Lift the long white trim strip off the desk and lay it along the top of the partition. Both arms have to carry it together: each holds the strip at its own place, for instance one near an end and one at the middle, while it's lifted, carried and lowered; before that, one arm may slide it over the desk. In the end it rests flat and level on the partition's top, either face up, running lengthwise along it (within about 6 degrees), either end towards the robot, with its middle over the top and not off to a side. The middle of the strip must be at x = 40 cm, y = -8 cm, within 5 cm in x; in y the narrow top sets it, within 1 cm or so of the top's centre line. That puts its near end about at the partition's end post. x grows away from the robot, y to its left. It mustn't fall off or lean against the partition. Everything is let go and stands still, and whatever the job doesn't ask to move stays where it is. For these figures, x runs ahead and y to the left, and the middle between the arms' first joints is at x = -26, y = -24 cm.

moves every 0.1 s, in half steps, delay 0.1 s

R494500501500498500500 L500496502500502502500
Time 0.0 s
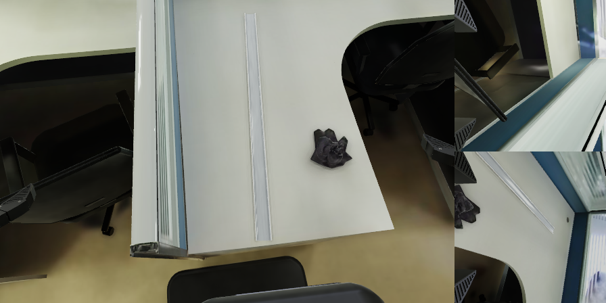C567 R614623321460557572587500549108e621636219 L394630293523560577597497474108e402621174

R488498502500496498500 L499490504501506504500
R469498505501488496500 L499480508501512508500
R456496509503482494500 L497474510500516512500
R438496511503476490500 L498460514501524518500
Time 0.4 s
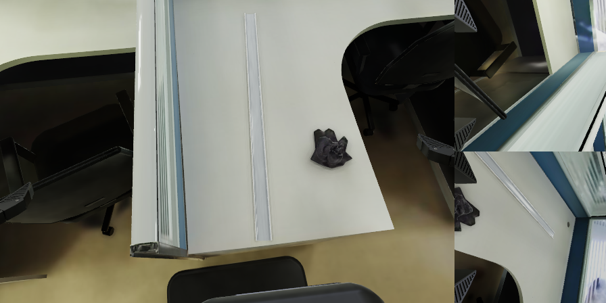C567 R610623322457557570585498553108e622636219 L394627295525560576595501468108e399618175

R426498509504470488500 L500454516503528523500
R412500509504462486500 L503446523502534527500
R404502508502456484500e526476518 L506442525501540531500
R398506505503452482500e531470521 L512440530503544533500
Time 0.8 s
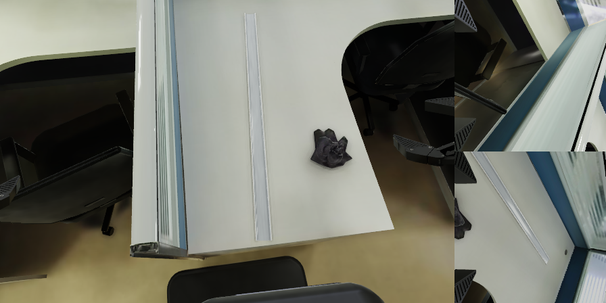C567 R594623324447560560569490571108e624634222 L395617298531564570583517447108e392607180

R401508501505452481500 L516442529503546533500
R402514495505450483500 L520446529503546533500
R406516492505448483500 L522450530503544533500
R411522486503448480500 L528454529503544535500
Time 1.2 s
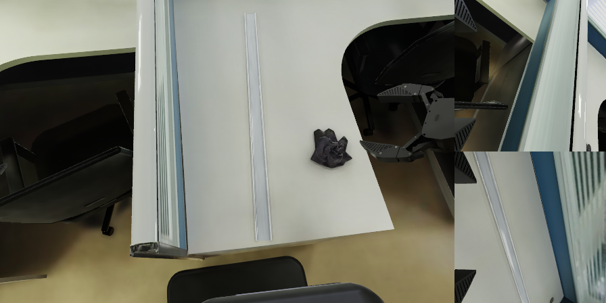C567 R574625323437565541538479590108e629628228 L400605304537571560553536424108e385594191

R414524481503450480500e530452541 L532458529503546535500
R419526475505448481500e528450541 L538462528503546533500
R427530475505448481500 L538464528503544533500
R432536469503448480500 L544468527503546535500
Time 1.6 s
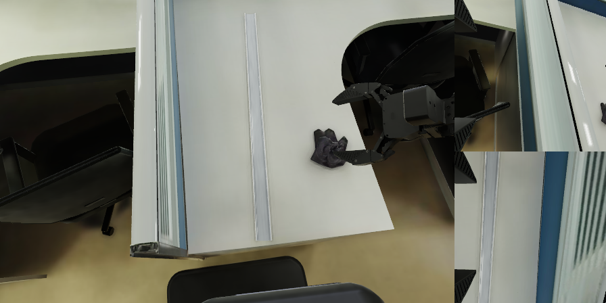C567 R556630319435573519499473596108e634620237 L408596310537579549514547413108e382582204

R434538466503448480500 L546470527503546535500
R439540460505448481500 L551476526503546533493
R444542457505448481500e492472555 L553480526503546533493
R448546454505448481500e486478554 L557484525503546535487
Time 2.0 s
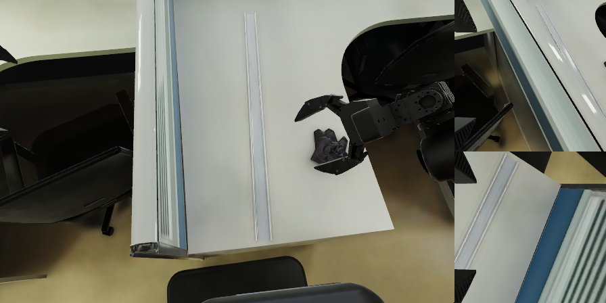C567 R543638311442582498459473587108e633614247 L419590315531587539472548417106e384569217

R455550451505448479500 L561486524503546535489
R458554445505448481500 L565490522503546535485
R459554439505446483500 L567490522503546535489
R467560436505446481500e469498542 L572494521503546535486
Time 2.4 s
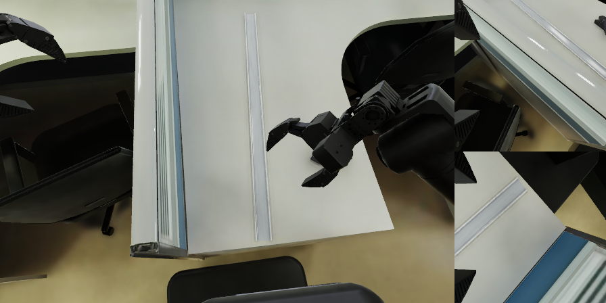C567 R535649299459590482426479564108e628614257 L432588320520593532434537434091e391558232

R472564433507446481500e472494540 L574496521503546533490
R486566431507448481500 L574498517503544533486e560444556
R487566427503450480500 L574500517503542533490e565444548
R492562434503456482500 L563500514504538529493
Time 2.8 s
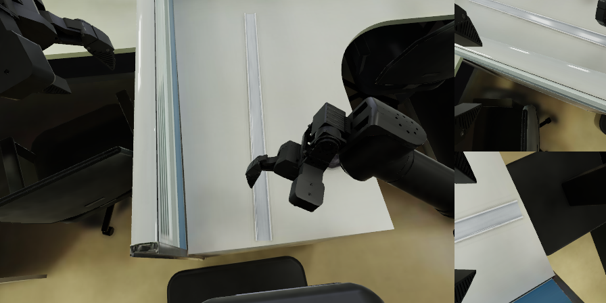C567 R530662285481595475406489531108e621615264 L448587323508595529410519461077e402548244

R493556438502462486500e478496525 L557504513502532525500
R499544451502470490500e488484524 L547504509501524518500
R506536462503474490500 L540504506502522514500
R502524476503484494500 L523502506502514510500e529474507
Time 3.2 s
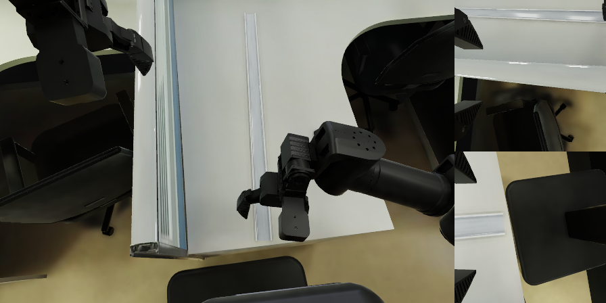C567 R530672274496596473400498506108e616616268 L459588325498595530402504483072e413542252

R501516482501490496500e498482516 L516500502501508506500e525472498
R501508492e502478516 L502496502
R504500501
hold
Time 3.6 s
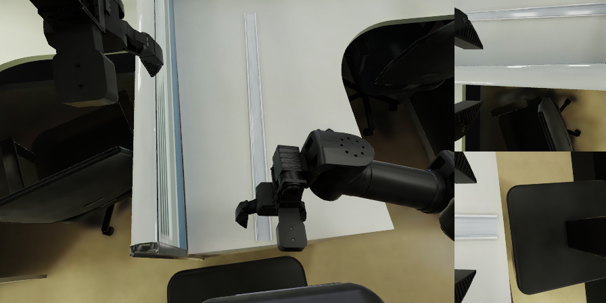C567 R530675271500597474400500500108e615615270 L462588326496595531401500488072e417539253

hold
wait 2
R502510500500500500495
R502518502500500500495
R502538502500500500489
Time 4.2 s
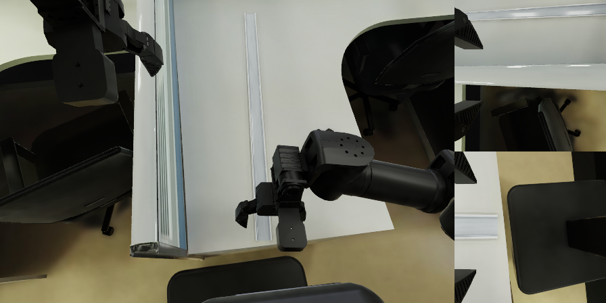C567 R530676271500597474400500499106e615614270 L462588326496595531401500488072e417539253

R500554502500500500491e498488510
R500560498498500498487e496486514
R508556503501498496490
R504546501500498500487
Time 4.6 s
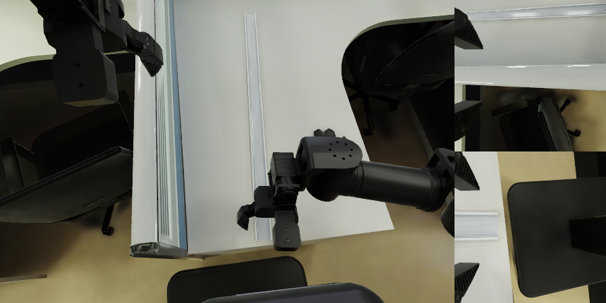C567 R530686272500597474400500500093e615614271 L462588326496595531401500488072e417539253

R502536498500500500491
R500526498500500500487
R498516498500500500491e497490510
R500508498500500500460e498486512
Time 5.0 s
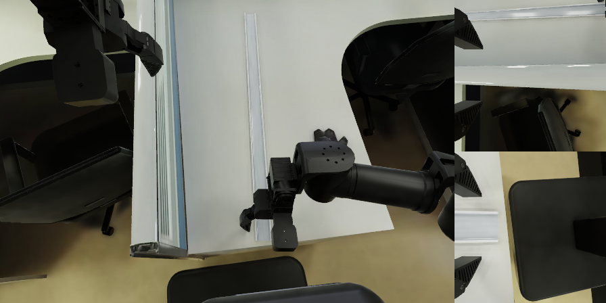C567 R530692271500597474400499499079e614615271 L462588326496595531401500488072e417539253

R504502503500500498460
R502500502500500498462
R500500500500500500480
R500500500500500500485
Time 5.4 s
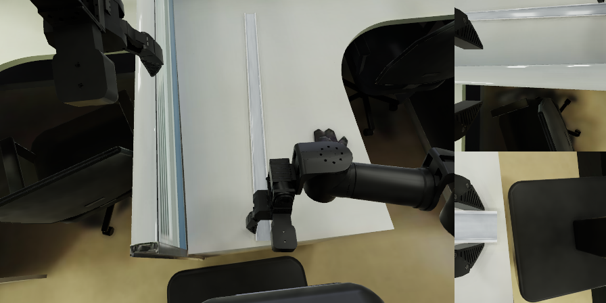C567 R530693271500597474400500499046e614613272 L462588326496595531401500488072e417539253

R500500502500500500485
R500500500500500500485
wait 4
R500496500 L508500499
R500494500 L516500500
R497492495 L536500503
R495494491 L552500504
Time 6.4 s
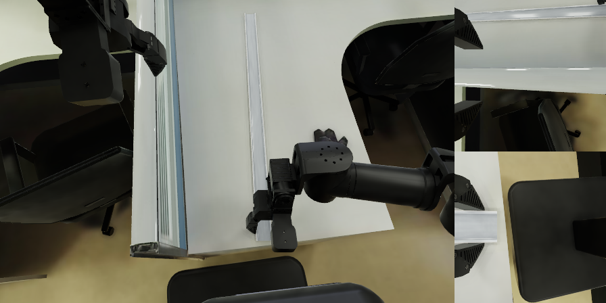C567 R530693271500597474400500499046e614613272 L464588326496595531401500488072e419538254

R489496476500496500490e495492509 L568502504
R485498463e493494509 L578506506e552478516
R479498450500494500490 L588514505e558480517
R476500444500492502490 L586516507
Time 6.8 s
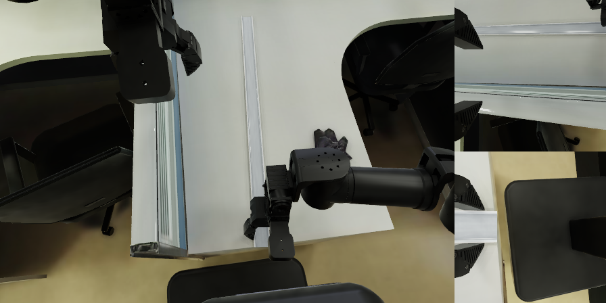C567 R528692266501597474400501498046e613613273 L479589327497595531401500488072e427535257

R475500438500492502490 L580528506
R477500436500492500490 L576538506
R475500436498492500490 L564552504
R475500436498492502490e472510510 L557560501
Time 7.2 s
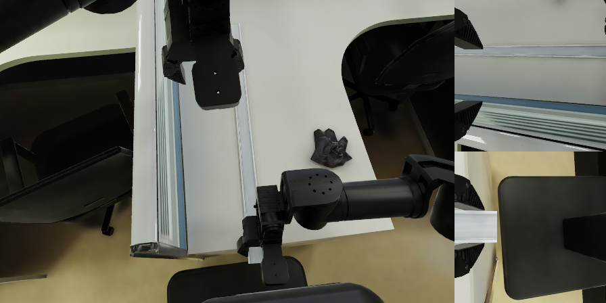C567 R523692255502597475400500493046e609616273 L495595329496595531401500488072e438535261

R479502442498494500490e474506512 L545576499
R483500453500494500490 L539588498e510538530
R487500468 L529606494e501548533
R493500477 L528616490
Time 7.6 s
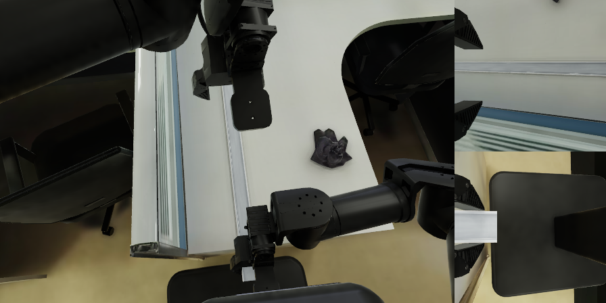C567 R519692245503597474400500490046e605618275 L505611329496595532401500487072e442539266

R498500490e490490511 L520630489
R499500494e492484515 L512640490
L506640489e499570532
L502632490e497576532
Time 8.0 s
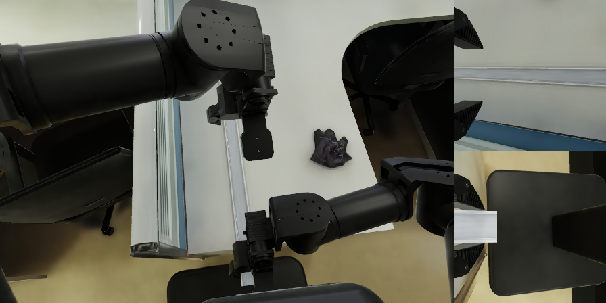C567 R519692243503597474401500490046e603617276 L509636329496595532401500488072e443549272

L504612488
L502592490
Re494486513 L501562492
Re492484515 L499542494e493542509
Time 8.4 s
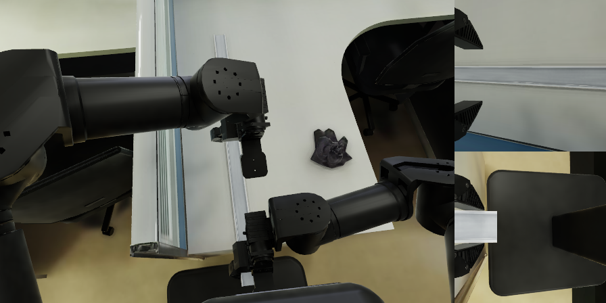C567 R518692243502597474401500490046e603617276 L509657328496595531401500488072e444560277

L500520498e489530506
L501510496
hold
hold
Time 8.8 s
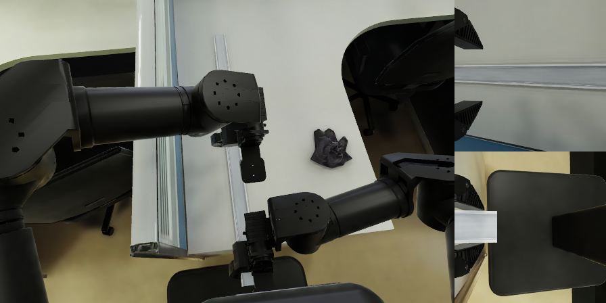C567 R519692243503597474401500489046e603615278 L509661327496595530401500488072e443565278

hold
hold
hold
hold
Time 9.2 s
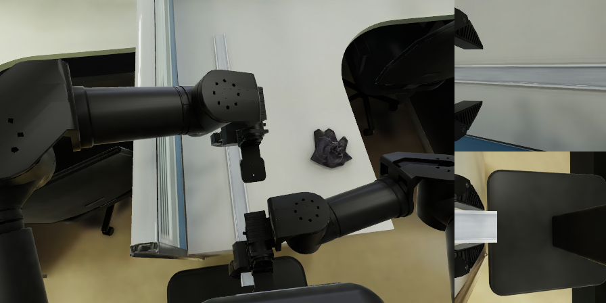C567 R518692243503597474401500489046e603615278 L509661327496595531401500488072e444566278

hold
L504544499498500500500e515512506
L507636495e550540516
L500704490498502502500e578564518
L483672489499504506500e565558512
L480578497e530528505
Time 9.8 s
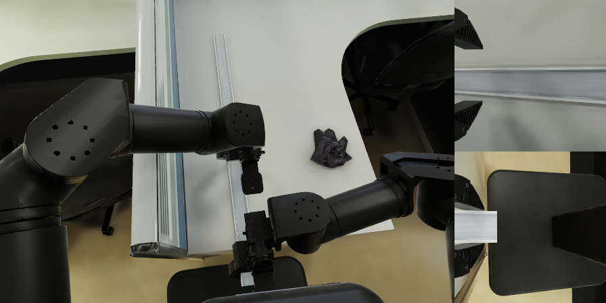C567 R518692243503597474401500489046e603615278 L511687326498595530401501490072e453572280

L491514505
L499498506
hold
hold
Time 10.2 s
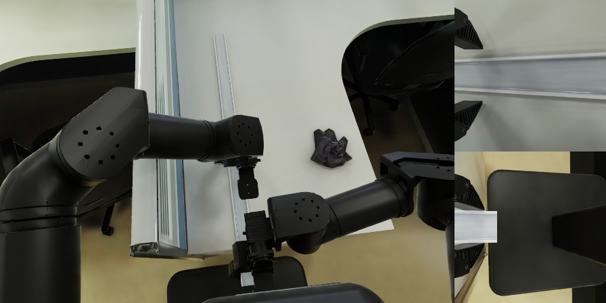C567 R518692243503597474401500489046e603615278 L509693326496595530401499490072e456575281

hold
L500500500500500500460
L500500500500500500460
L500500500500500500466
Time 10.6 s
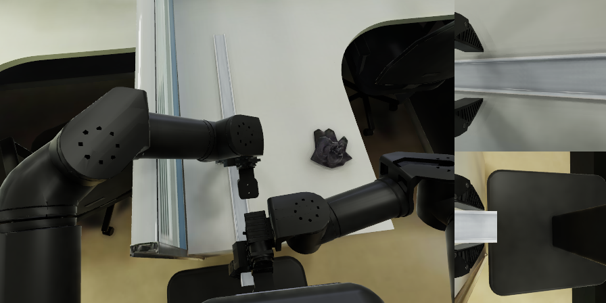C567 R518692243503597474401500489046e603615278 L509693326496595531401500490056e456575281

L500500500500500498485
L500500500500500498486
L500500500500500500486
L500500500500500500486
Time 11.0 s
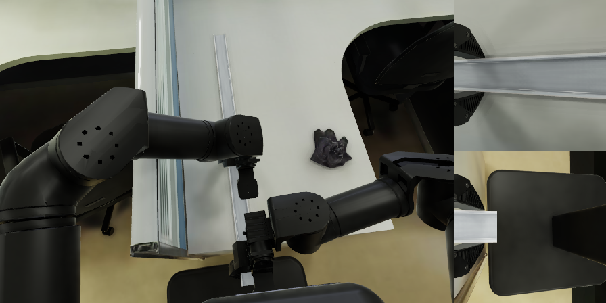C567 R519692243503597474401500490046e603615278 L509693326497595531401500490046e456575280

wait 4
R499476504 L499474504
R499450508 L499450508
R498438516 L500434514e468486497
R498440516 L500436516e462496496
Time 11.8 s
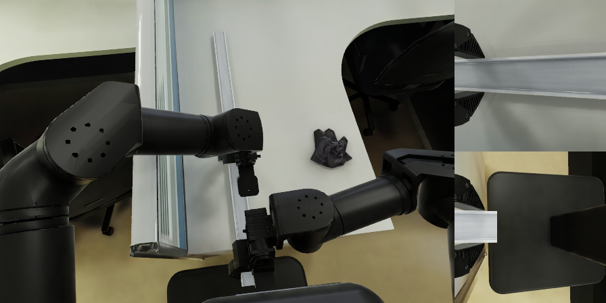C567 R518686243502596474401500489046e603613279 L509687327497595530401500490046e454572280

R499430522500498498490e496456524 L501428520
R495418530e493446529 L498416528
R490412541 L492404541
R487412543 L487406543e477484494
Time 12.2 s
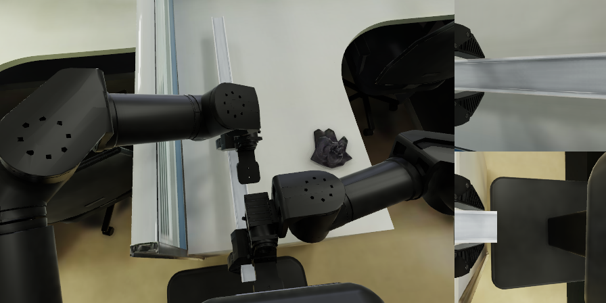C567 R518671247504596473401501489046e602605283 L508672331497595530401500490046e449568279

R485412544 L485408542e477492494
R485412542e488430524 L488410541
R480412541e484422526 L481410542
R477414545 L475406545
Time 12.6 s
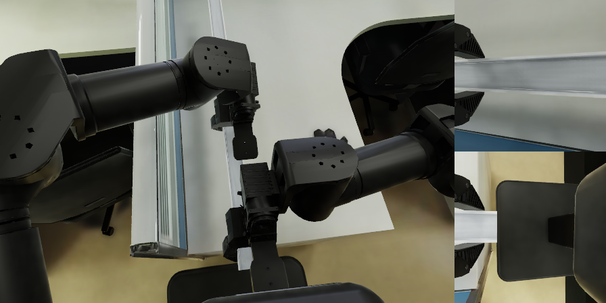C567 R515653255503596473401500489046e600595288 L505655338497595530400500490046e446564278

R469414542 L469408542
R466414539 L466410539e495488495
R465414533e467430515 L462410535e492492497
R463414529e466422513 L463412531
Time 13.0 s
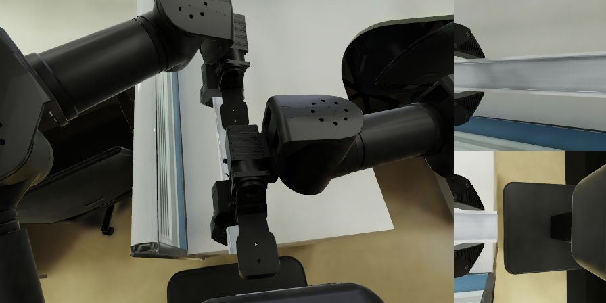C567 R509636262503596473401500489046e593584291 L499637345497595530400500490046e445559277

R466414527 L462410526
R462414523 L460408522
R457414518502498502490 L457410520
R455414515e454432497 L453410517
